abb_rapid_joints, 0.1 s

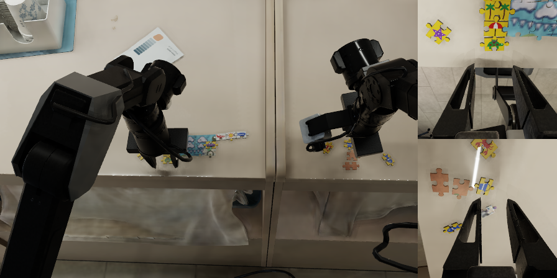R joints 21 145 -102 40 -5 -83, 439 -176 39, 21 0 -98, 96 21 20, 22. L joints -21 149 -104 52 -5 -23, 375 171 29, -10 -1 -99, 3 -100 1, 33. Camera 18 -7 862, 44 11 -89, 7 -99 -8
T_ROB_R: MoveAbsJ [21.0,145.0,-102.3,40.3,-5.1,-82.7], vmax, fine, tool0;
T_ROB_R: g_MoveTo 21.6;
T_ROB_L: MoveAbsJ [-21.4,148.5,-103.8,51.7,-4.9,-22.9], vmax, fine, tool0;
T_ROB_L: g_MoveTo 33.3;

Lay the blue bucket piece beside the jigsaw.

T_ROB_R: MoveAbsJ [20.7,145.3,-102.3,40.3,-5.8,-106.7], vmax, fine, tool0;
T_ROB_R: g_MoveTo 22.8;
T_ROB_L: g_MoveTo 33.8;
